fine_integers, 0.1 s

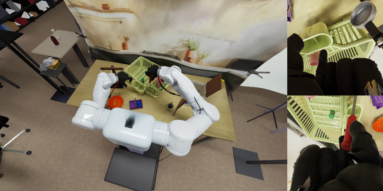R 434 -3 350, -20 37 -91, -84 -55 -4, 15, tips 19 -126 205, 13 -159 187, -4 -126 111, 10 -126 101, 20 -115 89. L 426 196 229, -10 -41 -91, 97 -25 1, 45, tips 0 129 201, 10 181 193, -1 135 104, 16 126 89, 28 121 85. Camera -138 -92 1042, 50 12 -86, 24 -97 0
43390,-324,35010,-25215,13502,5237,1502,1930,-12633,20453,1270,-15921,18704,-437,-12567,11067,977,-12622,10127,1986,-11546,8908,42641,19579,22943,22393,17289,-4910,4485,42,12875,20095,1015,18053,19315,-127,13464,10412,1591,12613,8863,2846,12143,8491

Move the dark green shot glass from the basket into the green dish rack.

44451,3042,35788,-25179,13386,5260,0,1924,-12671,20448,1242,-15989,18747,-445,-12571,11061,977,-12622,10126,1987,-11545,8909,42638,19576,22936,22396,17297,-4908,4378,17,12840,20103,1001,18078,19325,-128,13464,10412,1590,12613,8862,2845,12144,8490
